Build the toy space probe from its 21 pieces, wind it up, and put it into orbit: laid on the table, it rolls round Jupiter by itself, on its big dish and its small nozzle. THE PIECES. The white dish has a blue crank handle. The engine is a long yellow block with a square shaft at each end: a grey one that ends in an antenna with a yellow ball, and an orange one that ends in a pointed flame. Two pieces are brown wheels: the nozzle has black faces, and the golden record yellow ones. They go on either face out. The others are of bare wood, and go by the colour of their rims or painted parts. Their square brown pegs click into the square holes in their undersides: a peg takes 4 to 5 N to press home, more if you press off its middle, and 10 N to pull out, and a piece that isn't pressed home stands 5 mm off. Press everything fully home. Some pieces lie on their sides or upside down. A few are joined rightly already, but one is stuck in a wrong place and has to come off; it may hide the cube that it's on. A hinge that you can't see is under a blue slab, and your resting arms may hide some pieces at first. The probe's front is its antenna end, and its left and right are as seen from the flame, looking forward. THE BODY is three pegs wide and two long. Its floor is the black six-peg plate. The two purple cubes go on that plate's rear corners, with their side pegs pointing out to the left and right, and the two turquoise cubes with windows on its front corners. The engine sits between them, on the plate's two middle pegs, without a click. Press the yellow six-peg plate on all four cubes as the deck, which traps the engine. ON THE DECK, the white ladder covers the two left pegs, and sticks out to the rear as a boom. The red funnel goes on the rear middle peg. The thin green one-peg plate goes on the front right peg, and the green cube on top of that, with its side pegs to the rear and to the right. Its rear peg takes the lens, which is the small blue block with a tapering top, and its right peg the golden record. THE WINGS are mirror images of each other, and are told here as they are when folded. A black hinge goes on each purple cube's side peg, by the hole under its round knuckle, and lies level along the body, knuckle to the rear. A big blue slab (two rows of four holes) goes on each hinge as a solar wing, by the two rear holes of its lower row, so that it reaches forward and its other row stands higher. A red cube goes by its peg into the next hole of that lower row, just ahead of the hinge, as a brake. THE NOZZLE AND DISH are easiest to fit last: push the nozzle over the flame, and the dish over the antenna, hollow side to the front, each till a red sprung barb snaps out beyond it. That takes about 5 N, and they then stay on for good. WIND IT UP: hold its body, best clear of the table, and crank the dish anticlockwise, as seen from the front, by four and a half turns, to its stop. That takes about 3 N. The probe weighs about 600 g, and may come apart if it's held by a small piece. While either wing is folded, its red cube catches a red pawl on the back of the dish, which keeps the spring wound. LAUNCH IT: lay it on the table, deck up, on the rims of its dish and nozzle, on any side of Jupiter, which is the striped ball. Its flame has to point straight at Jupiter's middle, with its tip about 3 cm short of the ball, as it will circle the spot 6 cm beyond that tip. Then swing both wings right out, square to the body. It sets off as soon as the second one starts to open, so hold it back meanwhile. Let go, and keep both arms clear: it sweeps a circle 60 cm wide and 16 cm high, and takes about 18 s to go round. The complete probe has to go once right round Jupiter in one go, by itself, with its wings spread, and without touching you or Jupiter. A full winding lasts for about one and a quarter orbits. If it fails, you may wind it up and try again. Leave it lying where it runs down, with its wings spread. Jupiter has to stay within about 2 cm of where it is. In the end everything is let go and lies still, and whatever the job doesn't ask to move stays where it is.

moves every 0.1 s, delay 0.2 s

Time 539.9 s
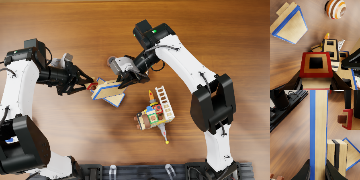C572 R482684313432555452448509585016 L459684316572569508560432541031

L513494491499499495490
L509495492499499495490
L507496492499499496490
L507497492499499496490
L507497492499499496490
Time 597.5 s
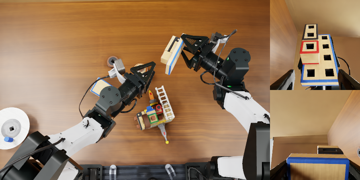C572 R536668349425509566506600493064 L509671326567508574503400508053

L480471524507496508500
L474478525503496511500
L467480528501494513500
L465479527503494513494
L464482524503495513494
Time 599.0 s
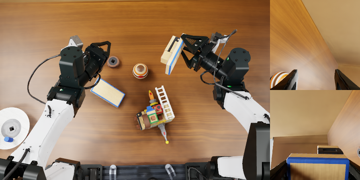C572 R536668349425509566506600493064 L470672344537545582543414528043

L471497508499500507500
L467502506497500507500
L458506505495499508500
L470502506497500506500
L471501504497501506495
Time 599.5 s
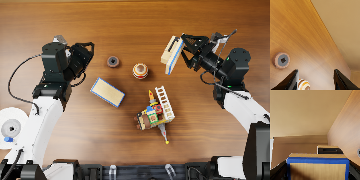C572 R536668349425509566506600493064 L455675344528554579550421536043

L467503501496501506495
L459506500495500506500
L470502502497501505500
L471502500497501504500
L468503497496501504500
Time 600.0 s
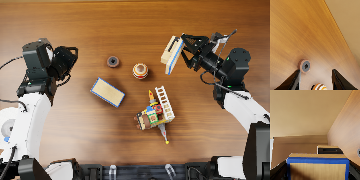C572 R536668349425509566506600493064 L441679341522563575555429544039

L459505494495500504500
L470502498497501503500
L471502496497502503500
L469503492496502502500
L462505488495501502500
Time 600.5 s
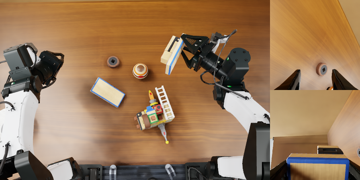C572 R536668349425509566506600493064 L429683337518570569557435551039

L471502494498502502500
L473501492498502501494
L471502488497502500494
L464504483496501499500
L472501490
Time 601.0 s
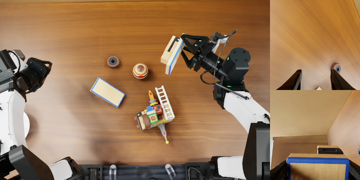C572 R536668349425509566506600493064 L417686329516576563556441557033

L474500488500502499500
L473500484499502498500
L467502478498500497500
L475500487
L477499485501502498500
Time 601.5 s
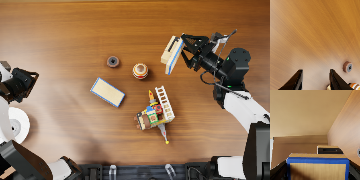C572 R536668349425509566506600493064 L406689319517580558553443563033

L476499480501502496500
L469500474501500495500
L476498484502501497500
L479497483504501497500
L479496478504500496500
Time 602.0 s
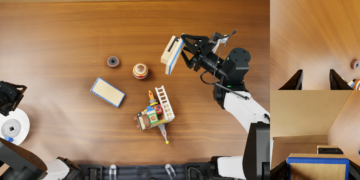C572 R536668349425509566506600493064 L397692308519581555549443566033

L474498471504499494500
L479497481505500496500
L480496481507500497500
L481494476508499496500
L476495469509497495500
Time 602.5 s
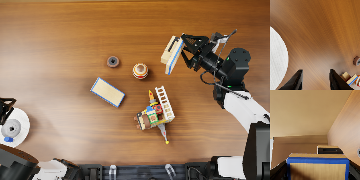C572 R536668349425509566506600493064 L390692297523579557543440567033

L480495479508498497500
L482495479510498498500
L483493474511496497500
L479494466513494496500
L481495477511496498500
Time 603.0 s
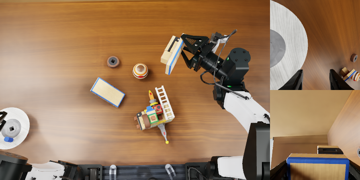C572 R536668349425509566506600493064 L385692284524574563534433566033

L482496478513495501500
L482496474514493500500
L481498465515490499500
L483499476512493500500
L484504478513493503500
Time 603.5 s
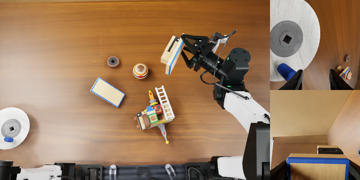C572 R536668349425509566506600493064 L380693269521565574523424561033

L484508475514492504500
L484515467515489502500
L490511478512492501500
L495514483512492502500
L497516486512492502500
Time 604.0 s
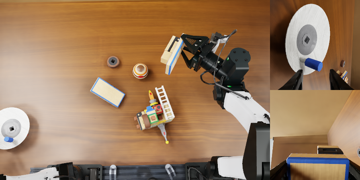C572 R536668349425509566506600493064 L376698257510556582519418554033

L499522484512490501500
L499520486511491500500
L499515489510492500500
L498511498508494500500
L499509505506495500500
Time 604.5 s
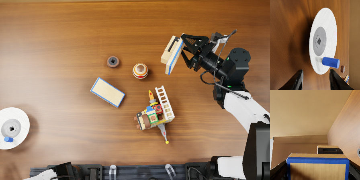C572 R536668349425509566506600493064 L376704251501548588517414547033

L499506509506496499500
L500505510506496497500
L499504510505496496500
L500504511505496495500
L500504511505496495500
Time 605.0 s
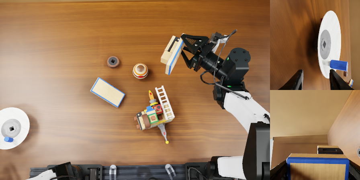C572 R536668349425509566506600493064 L375708252497547588520414547033

L501502508505496495500
L500500506505497495500
L500499504505497496500
L500499504505497496500
L500499504504497496500
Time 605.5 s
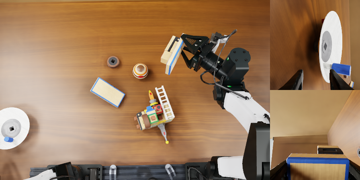C572 R536668349425509566506600493064 L375709253497546589519413546033

L500499504504497496500
L500500503504498496500
L501501503503498497500
L501501502502499498500
hold
hold
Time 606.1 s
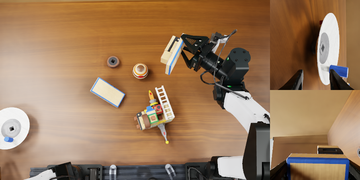C572 R536668349425509566506600493064 L375709254496543590515411543033

hold
hold
L499504507
L498507515499501500500
L500505514
L500503513
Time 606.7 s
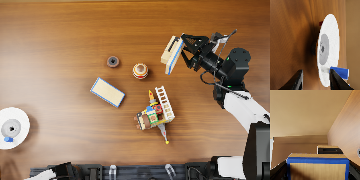C572 R536668349425509566506600493064 L375710256496543590518412543033

L498503511
L498502511500500499500
L499500511
L497500509
L498500508
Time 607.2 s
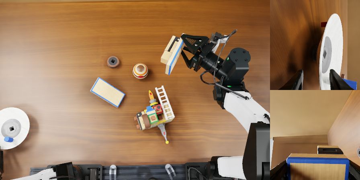C572 R536668349425509566506600493064 L375713262499543590516411543033

L498500506500500500500
L498500506
L497500507
L499500505
L500498503
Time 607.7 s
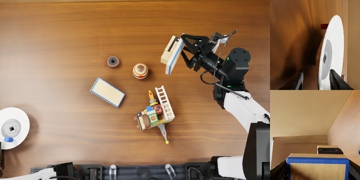C572 R536668349425509566506600493064 L374714265499544590516411543033

L499497500
L498497500
L498497499
L498497499
L498497499
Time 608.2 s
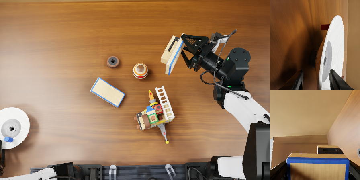C572 R536668349425509566506600493064 L374714266500543590514411543033

L498497500
L499497499
L499497499
L499498500
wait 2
L500499500500500501467
L500500500500500501467
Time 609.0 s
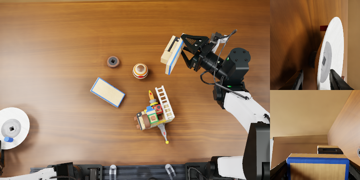C572 R536668349425509566506600493064 L374714266499543590516411543033

L500500500500500500490
hold
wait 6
L497489499
L495478499500500501496
L499476509498507503496
